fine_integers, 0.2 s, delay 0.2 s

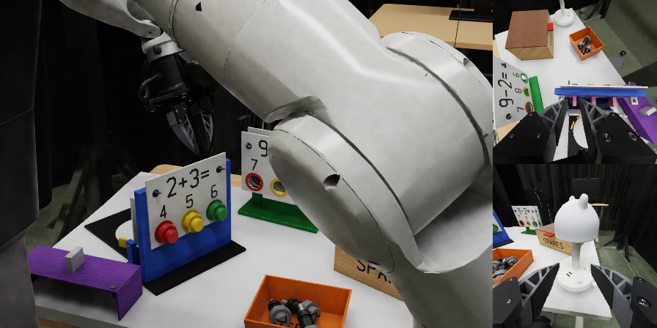R 224 -533 105, 92 14 -36, 14 -99 -1, 53. L 454 -63 202, -20 -40 -90, -89 45 0, 19. Camera -434 -465 611, 86 30 -42, 33 -94 0
22405,-53290,10467,-25179,-1785,-17210,5317,45407,-6347,20166,14320,-23267,3357,1916

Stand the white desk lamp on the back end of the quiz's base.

22890,-54295,10232,-24889,-2171,-17385,5258,45405,-6348,20163,14333,-23272,3353,1902
